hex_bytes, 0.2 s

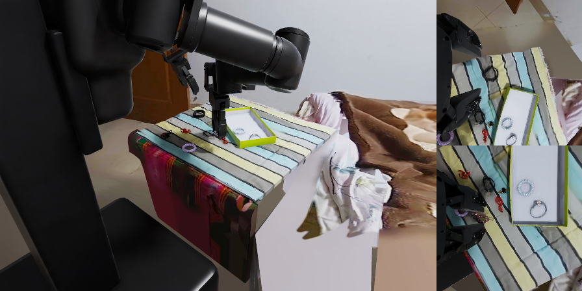R 3 553 952, 0 100 1, 28 1 -96, 29. L -115 504 1230, 30 94 18, 50 0 -86, 78. Camera 622, 0 54 84, 100 0 0

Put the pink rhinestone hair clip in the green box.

90C7877F6834854761FFF800800800800800800104
